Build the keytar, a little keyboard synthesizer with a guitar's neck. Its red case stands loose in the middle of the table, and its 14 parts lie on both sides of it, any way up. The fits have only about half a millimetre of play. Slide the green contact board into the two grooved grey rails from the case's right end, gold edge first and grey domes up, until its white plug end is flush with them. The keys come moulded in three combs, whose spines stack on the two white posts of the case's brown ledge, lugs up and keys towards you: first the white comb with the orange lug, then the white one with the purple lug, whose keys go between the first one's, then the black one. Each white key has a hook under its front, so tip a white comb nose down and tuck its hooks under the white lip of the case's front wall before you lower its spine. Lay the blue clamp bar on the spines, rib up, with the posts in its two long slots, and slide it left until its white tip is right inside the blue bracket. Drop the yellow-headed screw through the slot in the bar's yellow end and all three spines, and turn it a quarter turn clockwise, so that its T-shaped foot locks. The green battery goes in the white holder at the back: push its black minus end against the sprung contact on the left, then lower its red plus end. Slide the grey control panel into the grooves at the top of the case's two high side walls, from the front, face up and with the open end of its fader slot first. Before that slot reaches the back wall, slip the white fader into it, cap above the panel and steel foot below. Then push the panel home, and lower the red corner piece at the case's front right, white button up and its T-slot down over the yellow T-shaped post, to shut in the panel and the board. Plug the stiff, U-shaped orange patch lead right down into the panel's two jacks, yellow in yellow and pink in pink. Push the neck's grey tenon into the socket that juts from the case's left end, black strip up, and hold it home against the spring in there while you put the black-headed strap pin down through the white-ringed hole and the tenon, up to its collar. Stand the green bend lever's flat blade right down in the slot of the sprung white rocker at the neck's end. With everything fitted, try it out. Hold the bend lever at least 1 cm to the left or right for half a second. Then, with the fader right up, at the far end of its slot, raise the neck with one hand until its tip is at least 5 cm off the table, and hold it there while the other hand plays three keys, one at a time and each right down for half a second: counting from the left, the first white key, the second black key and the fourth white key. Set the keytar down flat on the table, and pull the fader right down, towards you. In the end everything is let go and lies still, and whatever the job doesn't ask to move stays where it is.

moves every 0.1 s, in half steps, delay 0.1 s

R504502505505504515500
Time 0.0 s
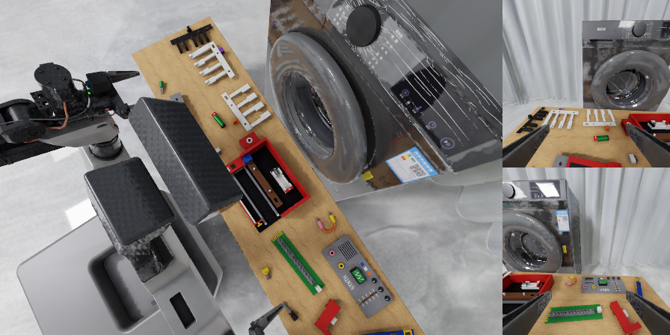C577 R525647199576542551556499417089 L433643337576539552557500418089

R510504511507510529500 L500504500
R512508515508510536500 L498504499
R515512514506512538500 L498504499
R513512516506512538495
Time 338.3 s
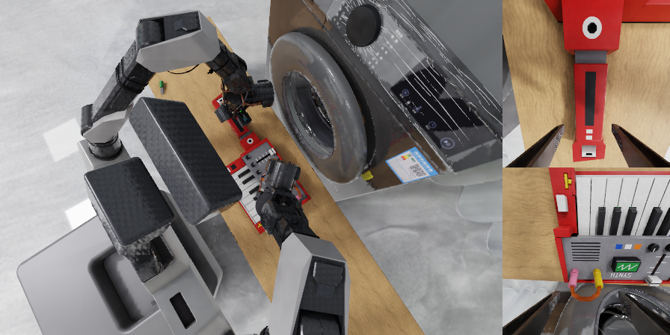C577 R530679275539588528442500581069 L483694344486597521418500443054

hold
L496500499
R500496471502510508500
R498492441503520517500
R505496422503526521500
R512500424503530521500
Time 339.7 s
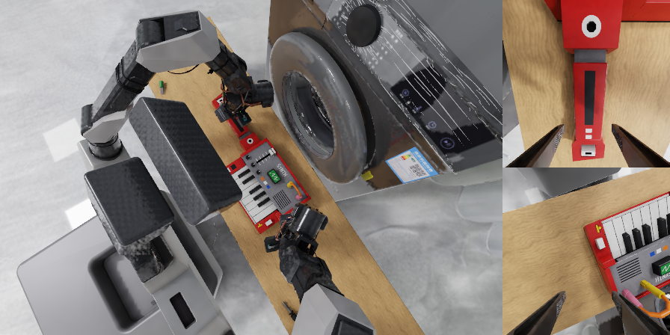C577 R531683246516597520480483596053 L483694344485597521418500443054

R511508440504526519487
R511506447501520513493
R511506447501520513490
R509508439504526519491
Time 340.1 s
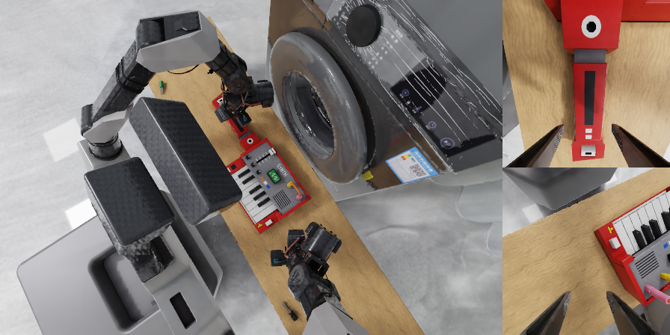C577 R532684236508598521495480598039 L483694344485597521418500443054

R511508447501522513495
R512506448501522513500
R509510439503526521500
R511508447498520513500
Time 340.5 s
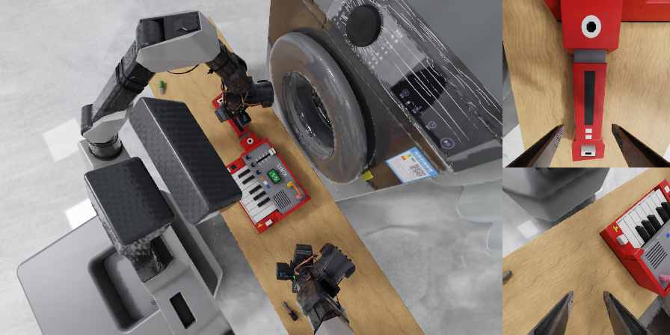C577 R533686227498597523512477597032 L483694344485597521418500443054

R508510443498522513500
R507510435503526521500
R507510445499520516500
R508512443497522515500
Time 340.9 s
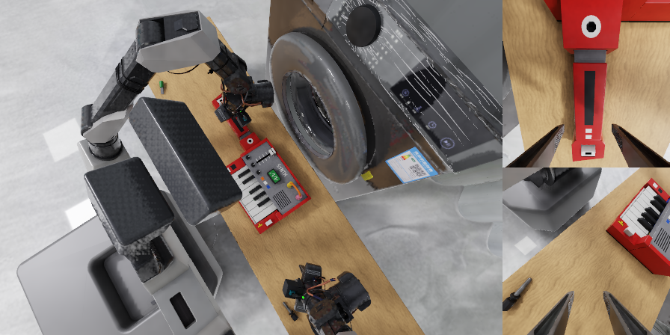C577 R535688215490596525530479593032 L483694344485597521418500443054

R506512437501526520500
R506510447499522516500
R506512444498522518500
R508512436503526521500
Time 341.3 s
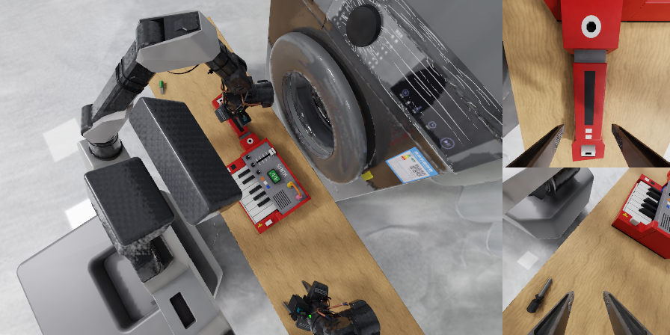C577 R535690206483595528542482589032 L483694344485597521418500443054

R508512448501524517500
R506514447500524519500
R506512439502524523500
R505512448499522516500
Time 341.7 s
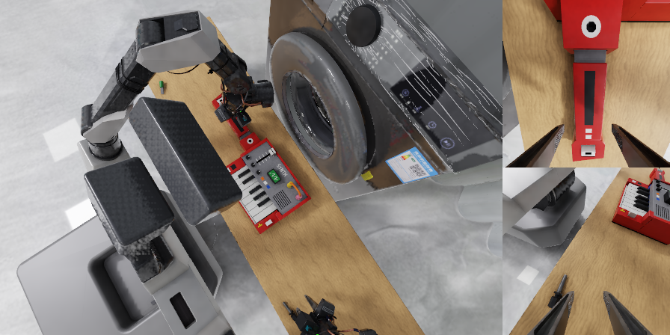C577 R536691196476591532556486582032 L483694344485597521418500443054

R505512453500520514500
R504508457502518516500
R506510454502520516500
R503508466501516513500
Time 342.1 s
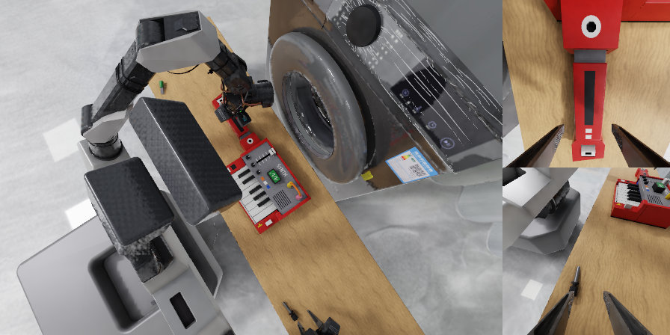C577 R537693186470588536567492574032 L483694344485597521418500443054

R500512474501514510500
R500514481502510508500
R498514484502508508500
R499512487500508507500
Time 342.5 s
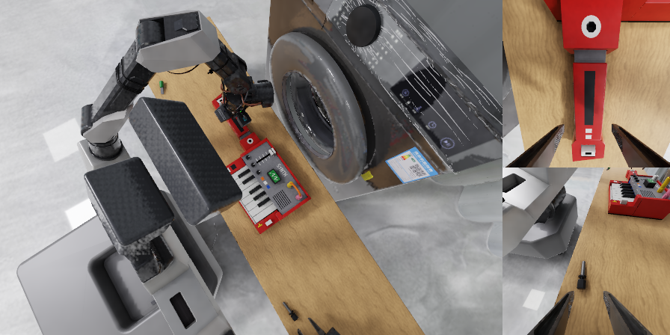C577 R537695181467586539573497568032 L483694344485597521418500443054

R498512489501506506500
R498512489501506506500
R496512488501508506500
R498508492501506503500
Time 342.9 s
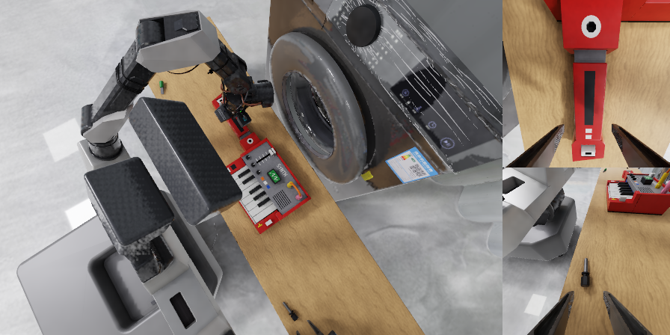C577 R537698179466585541576499565032 L483694344485597521418500443054

R501502496
hold
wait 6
R493514507
R486526515
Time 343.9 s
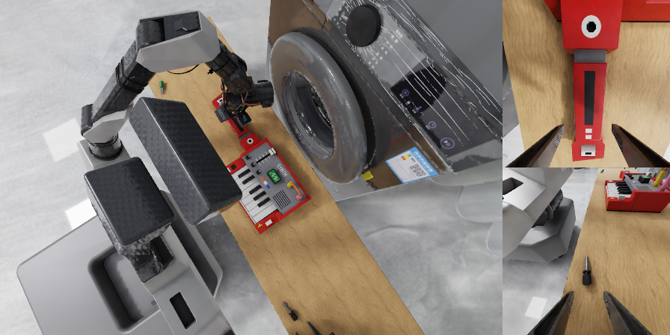C577 R537698179467585542577499564032 L483694344485597521418500443054

R479528517
R480522516
R485518512
R489516510
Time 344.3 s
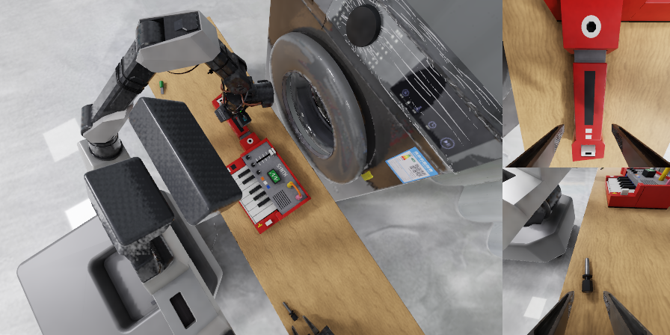C577 R535703181467585542577499564032 L483694344485597521418500443054

R492514509
R492514509
R492512509
R491512506
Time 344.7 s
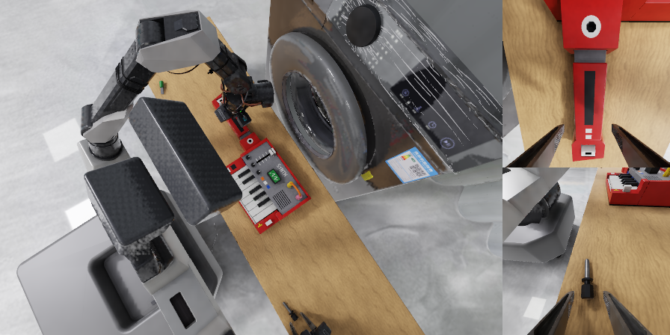C577 R533705183467585542577499564032 L483694344485597521418500443054

R493510507
R495506504501498503495
R496504502501498503495
hold
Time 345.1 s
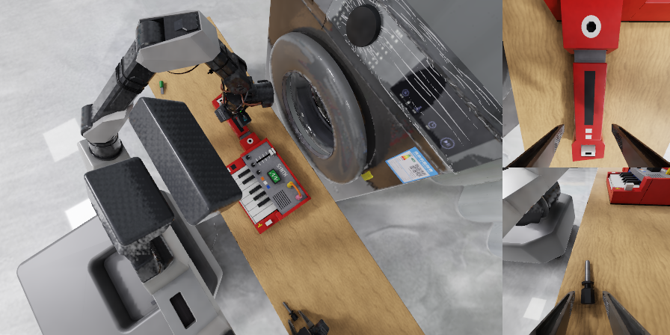C577 R533707183466584542577499564028 L483694344485597521418500443054

hold
hold
hold
R499500502500500500478
R499500502500500500478
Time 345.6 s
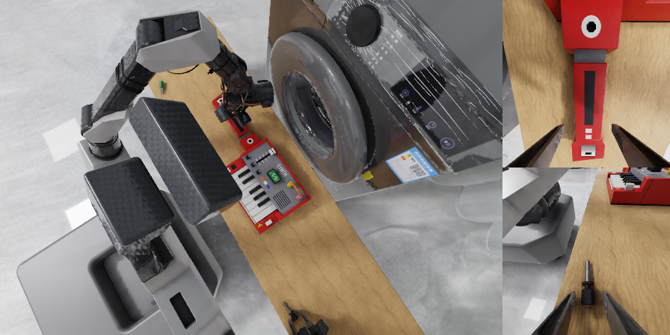C577 R532707184466584542577500564022 L483694344485597521418500443054

R500500500500500500490
R500500500500500500492
R500500500500500500492
R500500500500500500492
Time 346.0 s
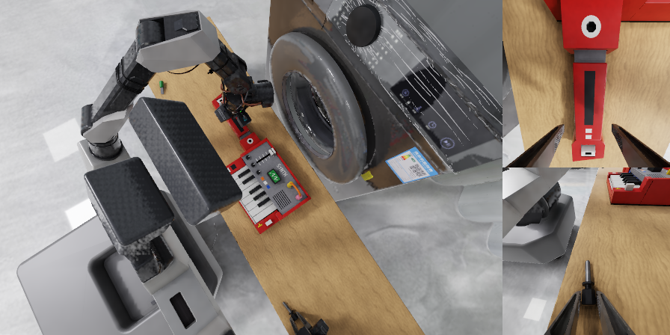C577 R532707184466584542577500564015 L483694344485597521418500443054

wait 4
R528468519 L495474508495498497500
R558436536 L490446515491496492500
R575430539500496493490 L485456531485492486465
R566440534500496493490 L479482539485490483465
R554446531 L470504545485488486477
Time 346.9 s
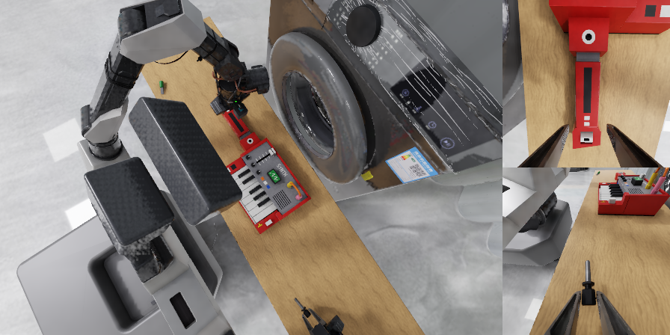C577 R541697189465584542577501564015 L481687347491599513418500442033

R537464520 L478504531491492492494
R536466526500494488490 L475502539487490487480
R537460534498490484490 L472506544478490479481
R532466531500490486490 L469504547487488487493
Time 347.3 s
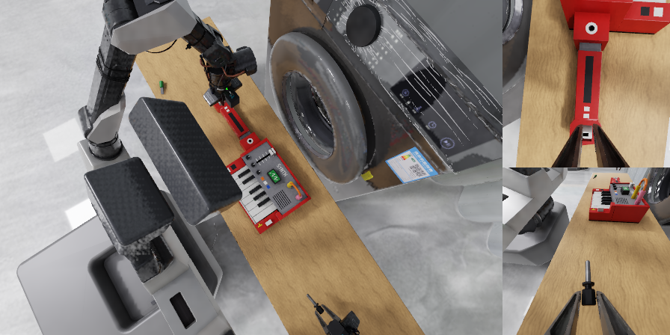C577 R550689195467585540575498566015 L475689354502600498422500438000

R519480526499486480490 L467504547487488487500
R506492528496480473490 L468508549477490480500
R502490537496474466490 L459528559480484482500
R501488542497474467490 L463550552483486486500
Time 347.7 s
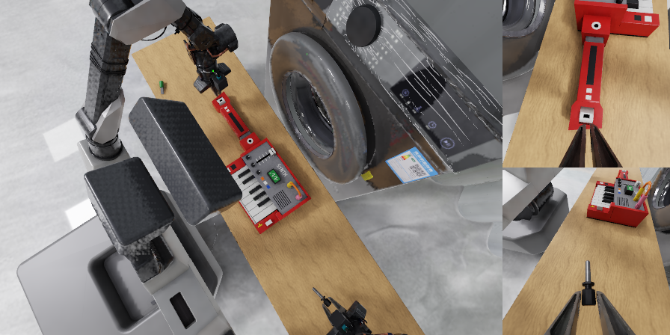C577 R552687200475590536567489574015 L470690361513598487425501434000

R498486544497474467490 L475540527489492495500
R495488547497474467490 L487520513
R491486554497474467490 L499500504
R489484557497474467490 L502498504
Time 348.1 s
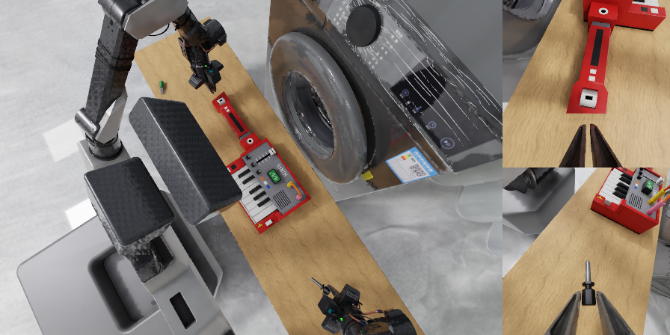C577 R552685209492595529547478585015 L466696366516597481428499430000

R485482564500472467490 L503498502
R481482569500472467490
R476482573498474470490
R474482576499476473490
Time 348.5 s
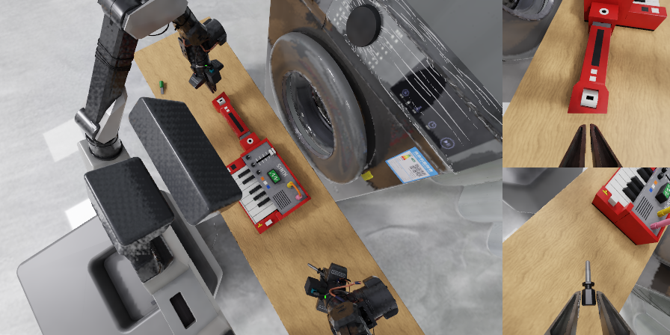C577 R550683220507596526529473592015 L466696366517597482428499430000

R479486558502482482490
R476486556502482482490
R477486561498482477490
R472486568500482481490
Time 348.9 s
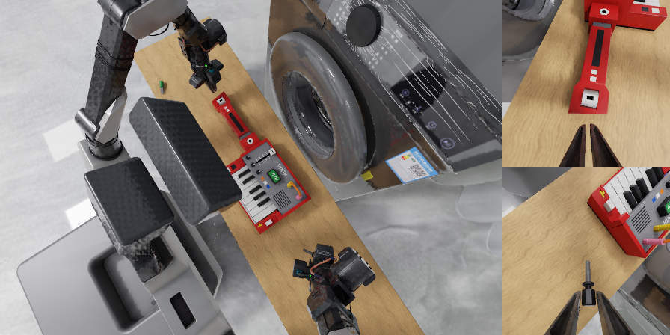C577 R546680231519595526513471595015 L466696366517597482428499430000

R471486567501482484490
R471486570500482481490
R470486576500482481490
R479494551499488490490
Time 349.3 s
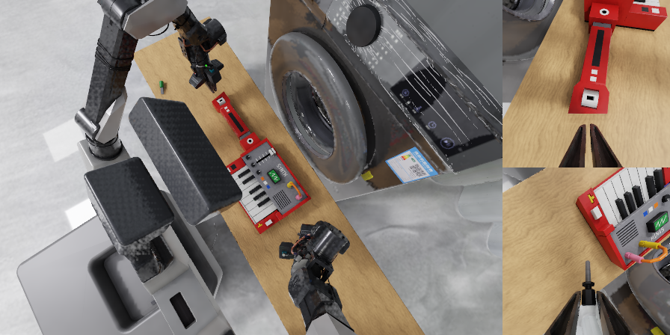C577 R541677245531591528497472596015 L466696366517597482428499430000

R477494550499488490490
R476490558498488484490
R466486574499484483490
R474494550499488490490
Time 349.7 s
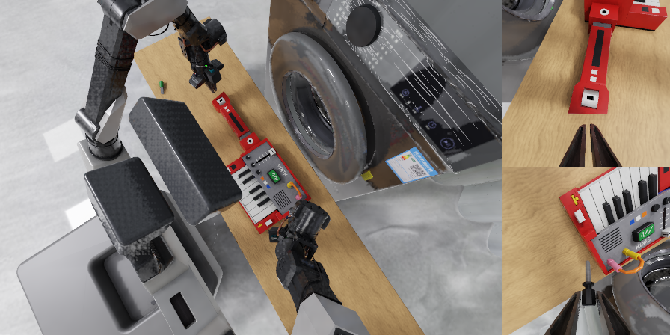C577 R537674256538587530487473595015 L466696366517597482428499430000

R474496547498490492490
R476492556497490486490
R466488574500486486490
R474494547498488492490
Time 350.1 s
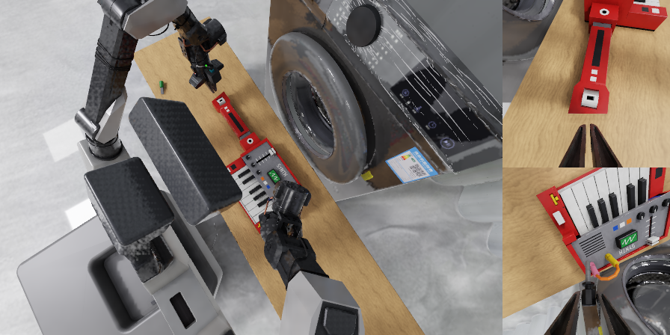C577 R532672267543584532478475594015 L466696366517597482428499430000

R474496547498490492490
R476490556497490486490
R465488572498486484490
R474496547497490491490
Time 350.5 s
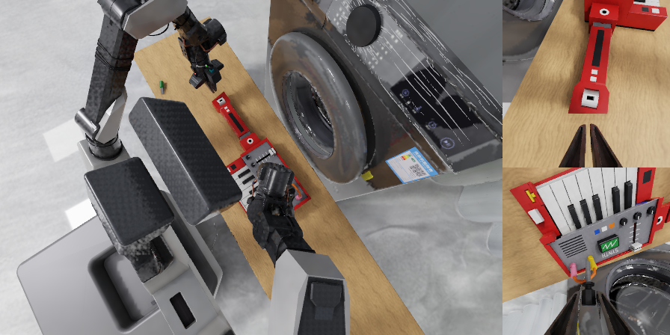C577 R528670276548581534471478593015 L466696366517597482428499430000

R474496547498490492490
R476492556496490488490
R466488571499488487490
R474496547498490492490
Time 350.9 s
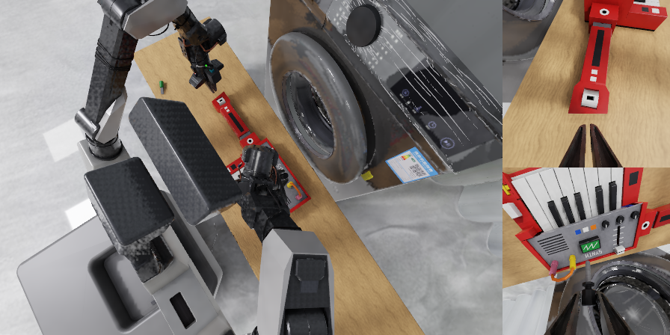C577 R523668286552578536463482591015 L466696366517597482428499430000

R475496546498492492490
R476492556497490486490
R465488572500488486490
R473498545498492492490
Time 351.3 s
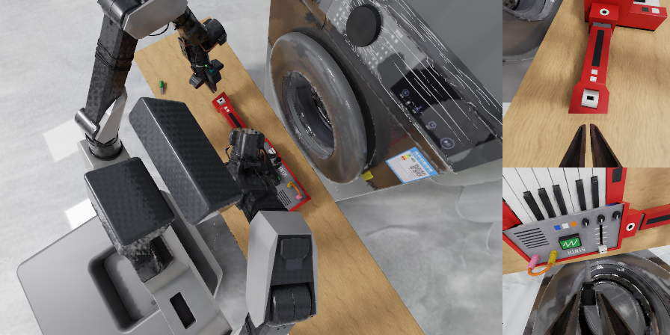C577 R518665298556573539455487588015 L466696366517597482428499430000

R475498546498492492490
R476492556497490486490
R466488571500490486490
R472500546498492492490
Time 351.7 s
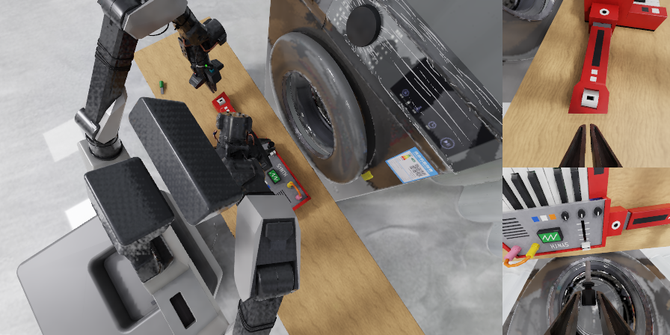C577 R513663309559569542449492586015 L466696366517597482428499430000

R468514541497492493490
R462522547497492491490
R455524554499492490490
R466524533497494493490
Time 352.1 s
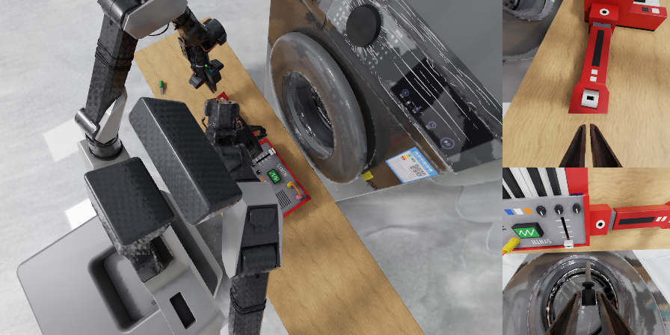C577 R507665318561565545444495583015 L466696366517597482428499430000

R478532512
R483532503
R483532503
R484530502
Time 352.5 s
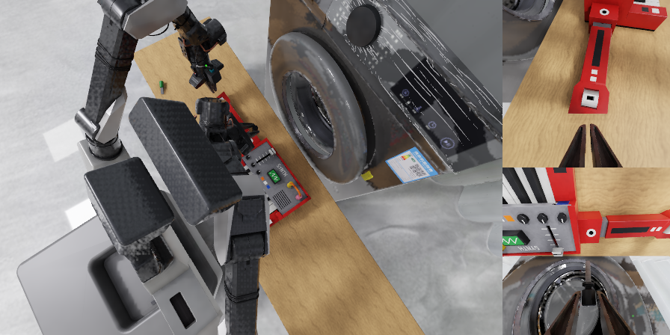C577 R503670320561565545443497582015 L466696366517597482428499430000

R487526501
R490520501
R492514502
R492514502
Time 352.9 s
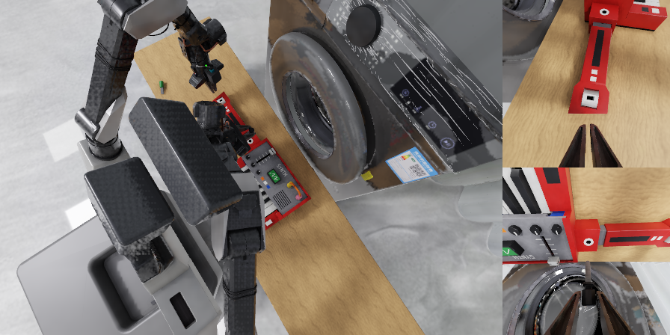C577 R501674320561565545443498582015 L466696366517597482428499430000

R492514502
R492514502
R494508501
hold
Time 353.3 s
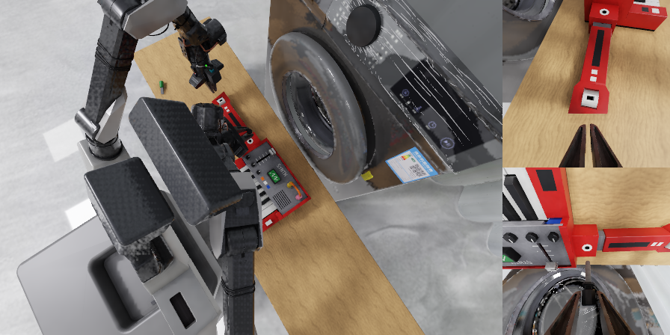C577 R499677320561565544443498582015 L466696366517597482428499430000

hold
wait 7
R504514501 L501514498
R509530504499500497490 L502528497
R509534501 L503536492500502500500
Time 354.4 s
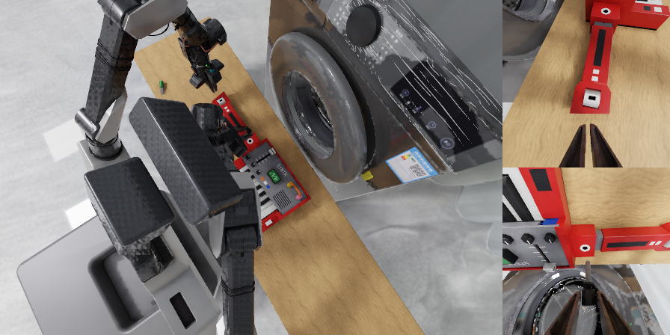C577 R500678321562564546443496582015 L467697367518597483429501430000

R507534497 L501538491
R502522497 L505528489
R502518497 L506518487
R504512498 L506508487
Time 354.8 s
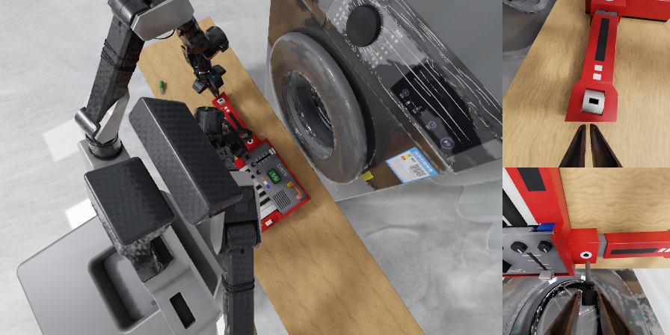C577 R500682321562564545443497582015 L468703365518597482428501430000

R504508498 L505502489
R503506499 L504500491
R503504499 L505498492
R504506498 L508498488
